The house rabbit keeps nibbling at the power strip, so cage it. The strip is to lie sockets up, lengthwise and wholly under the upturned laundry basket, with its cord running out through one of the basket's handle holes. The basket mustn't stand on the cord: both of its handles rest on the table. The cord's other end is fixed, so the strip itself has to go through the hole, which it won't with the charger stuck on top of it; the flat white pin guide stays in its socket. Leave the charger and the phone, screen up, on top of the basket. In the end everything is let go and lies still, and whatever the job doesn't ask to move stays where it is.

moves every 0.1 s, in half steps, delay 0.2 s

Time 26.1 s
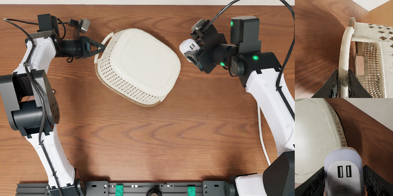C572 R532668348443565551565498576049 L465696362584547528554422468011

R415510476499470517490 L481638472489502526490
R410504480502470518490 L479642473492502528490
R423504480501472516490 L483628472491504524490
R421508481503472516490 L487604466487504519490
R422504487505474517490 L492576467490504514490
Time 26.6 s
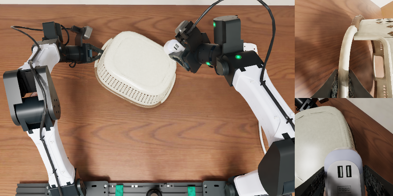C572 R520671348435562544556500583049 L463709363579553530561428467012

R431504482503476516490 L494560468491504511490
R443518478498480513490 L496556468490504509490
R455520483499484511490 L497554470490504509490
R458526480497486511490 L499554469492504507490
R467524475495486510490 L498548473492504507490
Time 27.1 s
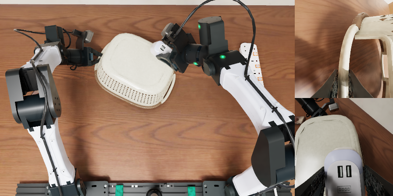C572 R511674350429557542550498587049 L462713363577557529563430468012

R472526471492488509490 L498536482495504506490
R475524472494488508490 L499516490
R473526473494488508490 L500504494
R475526472494488508490 L501496497
R475526472494490508490 L502494499
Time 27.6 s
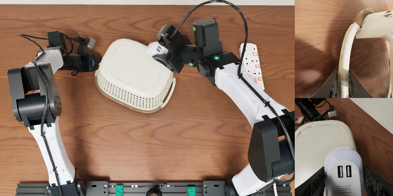C572 R509678351428556541549498587049 L461720359575561526566432469012

R475524472494490508490 L503492501
R476524472494490506490 L503492501
R478518471494490506490 L503492501
R481512472494490506490 L503492501
R481508472496490508490 L503492501
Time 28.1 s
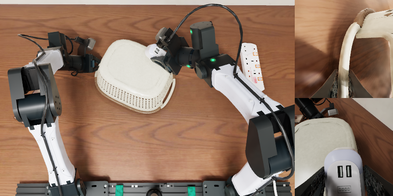C572 R508681351428556541548498588049 L461720359575561526566432469012

R481508472496490508490 L503492501
R481508472496490508490 L503492501
R483508472494490506490 L503492501
R485506473494492506490 L503492503
R489504478495494504490 L503492503
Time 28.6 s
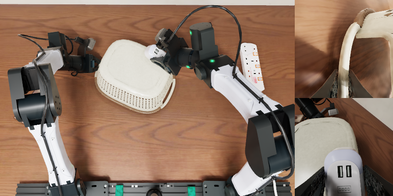C572 R507681350427555540547498588049 L461720359575561525566432469012

R493504485 L503492503
R494504487 L503492503
R496504487 L503492503
R494502489 L503492503
R495504491 L501492504
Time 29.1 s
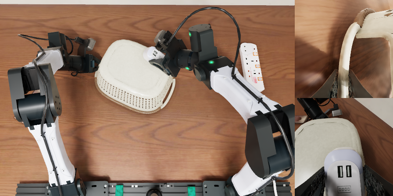C572 R506682349425554539546500589049 L461720359575561525566432469012

R498504494 L501494504
R505502503 L503492503
R506502505 L503492503
R506502506 L501492504
R506502506 L501492504
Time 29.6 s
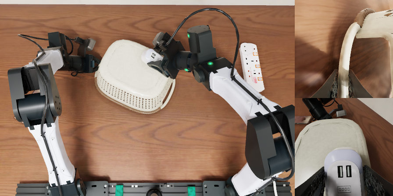C572 R505682347424554536544501590049 L461720359575562525566432469012

R506502506 L503494503
R506502506 L503494503
R506502506 L503494503
R506502505 L501494504
R506500505 L501494504
R506502505500502500540 L501494504
R504500505502502499540 L503494503
R501500504502502499536 L503494501
R498492507504500501506 L501496497
R498490507
R497490505
